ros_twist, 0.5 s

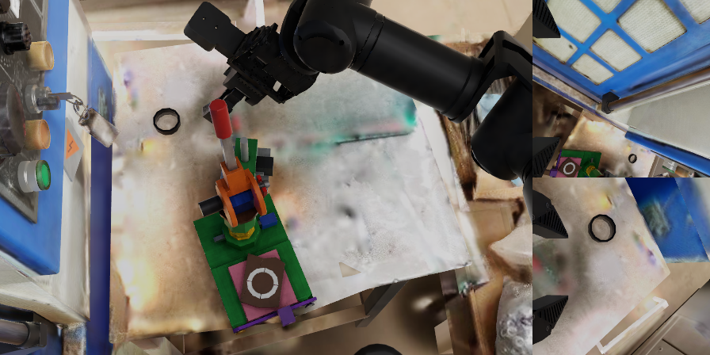R 597 -288 73, 45 12 -88, 29 -96 2, 69. L 265 234 528, 54 -9 -84, -16 -99 0, 108. Camera 169 35 1039, 26 -26 -93, -71 -71 0

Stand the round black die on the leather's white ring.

right_twist: {linear: {x: 0.045, y: 0.087, z: -0.010}, angular: {x: 0.04, y: 0.06, z: 0.08}}
right_gripper: {position: 0.067}
left_twist: {linear: {x: 0.000, y: 0.000, z: 0.000}, angular: {x: 0.00, y: 0.00, z: 0.00}}
left_gripper: {position: 0.108}
